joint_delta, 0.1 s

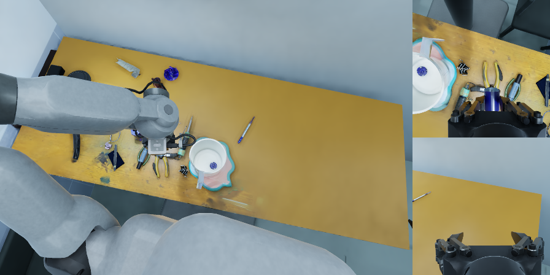R joints 54 -42 -67 94 37 -27 -79, 295 -572 220, 69 40 -60, 48 -88 -4, 89. L joints 89 59 -54 -133 -23 -8 53, 275 214 167, -5 11 -99, -37 92 12, 28. Camera 112 8 946, 30 9 -95, 29 -96 0

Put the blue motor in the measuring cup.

L561583374557485429520486
